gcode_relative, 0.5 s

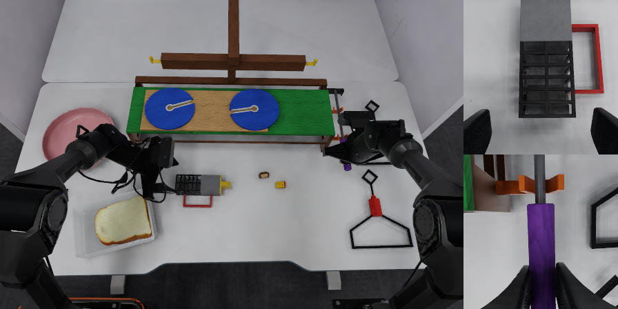R 396 -323 70, 23 -2 -97, -2 -100 1, 18. L 346 146 63, -1 -53 -85, -100 3 0, 72. Camera 13 6 849, 45 -2 -89, -1 -100 2

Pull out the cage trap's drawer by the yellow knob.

T1 G91 G1 X-0.2 Y0.4 Z0.6 A-0.2 B0.2 C0.1 S36.1
T2 G91 G1 X0.0 Y0.0 Z0.0 A0.0 B0.0 C0.0 S71.6
